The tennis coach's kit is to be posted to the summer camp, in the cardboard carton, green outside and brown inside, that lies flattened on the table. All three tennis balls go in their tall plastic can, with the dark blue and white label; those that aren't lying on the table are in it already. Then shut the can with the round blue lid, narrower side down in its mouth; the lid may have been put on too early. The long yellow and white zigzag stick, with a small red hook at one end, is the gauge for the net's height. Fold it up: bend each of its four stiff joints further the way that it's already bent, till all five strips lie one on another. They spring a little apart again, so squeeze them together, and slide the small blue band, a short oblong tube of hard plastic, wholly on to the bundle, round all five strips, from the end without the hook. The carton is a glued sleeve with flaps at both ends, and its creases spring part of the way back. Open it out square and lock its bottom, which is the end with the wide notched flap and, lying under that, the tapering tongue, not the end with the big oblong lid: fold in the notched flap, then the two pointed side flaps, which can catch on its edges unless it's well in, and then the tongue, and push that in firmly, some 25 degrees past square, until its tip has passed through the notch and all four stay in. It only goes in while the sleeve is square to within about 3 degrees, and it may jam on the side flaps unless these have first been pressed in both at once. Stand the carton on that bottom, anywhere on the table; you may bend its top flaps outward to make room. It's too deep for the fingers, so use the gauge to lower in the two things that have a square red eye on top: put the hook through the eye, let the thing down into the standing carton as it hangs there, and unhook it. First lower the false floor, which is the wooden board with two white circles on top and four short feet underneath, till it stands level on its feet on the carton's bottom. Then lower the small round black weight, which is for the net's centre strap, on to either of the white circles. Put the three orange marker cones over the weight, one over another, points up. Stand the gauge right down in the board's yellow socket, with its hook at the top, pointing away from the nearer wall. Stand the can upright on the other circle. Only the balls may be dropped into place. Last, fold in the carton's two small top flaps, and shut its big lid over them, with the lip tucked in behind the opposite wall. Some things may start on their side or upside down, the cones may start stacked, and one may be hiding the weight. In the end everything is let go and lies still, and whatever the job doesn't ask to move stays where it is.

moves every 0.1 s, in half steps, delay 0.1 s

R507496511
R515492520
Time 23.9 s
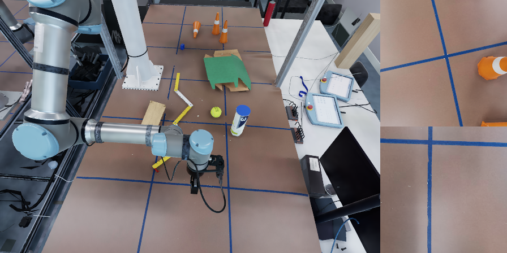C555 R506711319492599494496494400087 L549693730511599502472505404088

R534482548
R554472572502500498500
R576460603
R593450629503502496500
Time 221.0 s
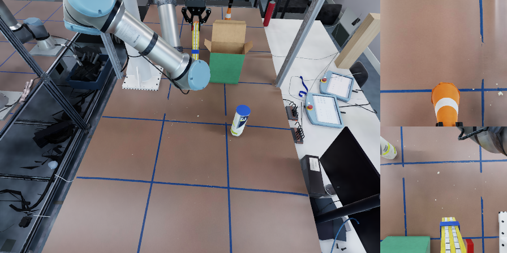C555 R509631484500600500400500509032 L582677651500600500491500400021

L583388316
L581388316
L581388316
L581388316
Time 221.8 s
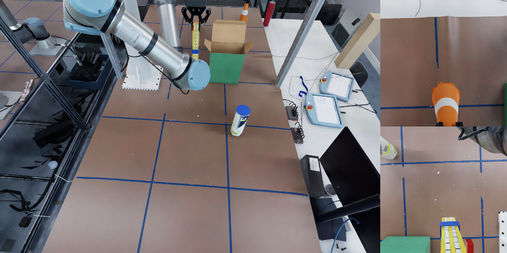C555 R509631484500600500400500509032 L602651608500600500490500401021

L566394308
L547400300
L530408292
L507418289
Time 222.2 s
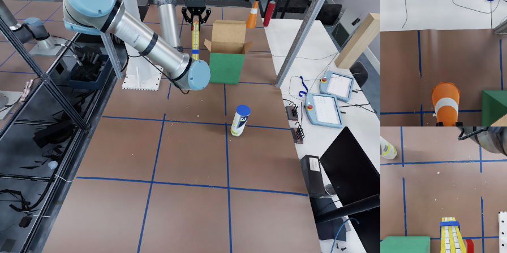C555 R509631484500600500400500509032 L610639585500600500490500401021

L487428288
L460448301
L437466312
L405492331
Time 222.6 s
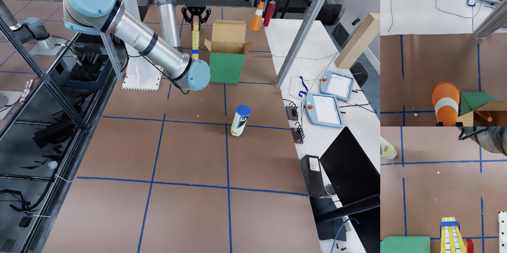C555 R509631484500600500400500509032 L608631560500600500490500401021

L379514346
L364536366
L358548381
L373558404
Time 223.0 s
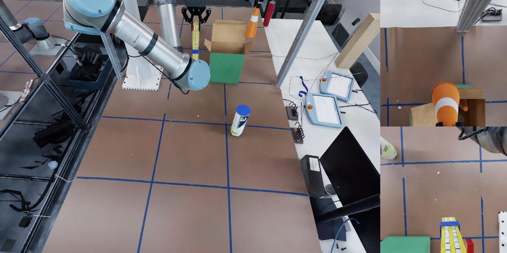C555 R509631484500600500400500509032 L594633542500600500490500401021

L390566426
L416560446
L436550460
L458534475
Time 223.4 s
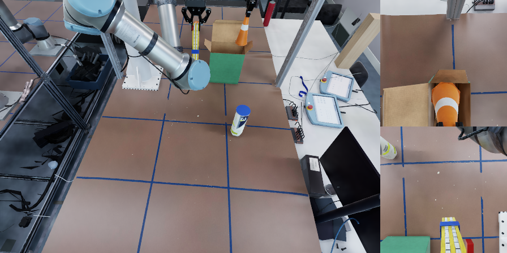C555 R509631484500600500400500509032 L582641533500600500490500401021

L476520485
L487512492
L493506495
L496502499
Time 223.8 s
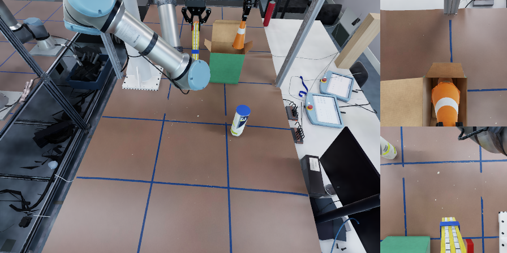C555 R509631484500600500400500509032 L579643532500600500490500401021

hold
hold
hold
hold
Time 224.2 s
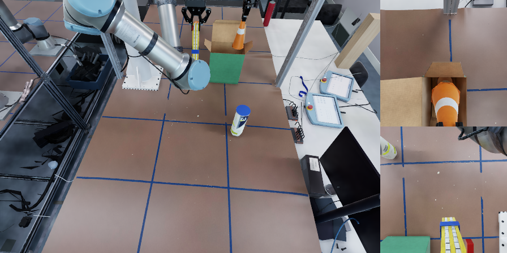C555 R509631484500600500400500509032 L578643532500600500490500401021

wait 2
L502516500
L502530502498500502490
L502560502
L504586501
L502614500
L502636500
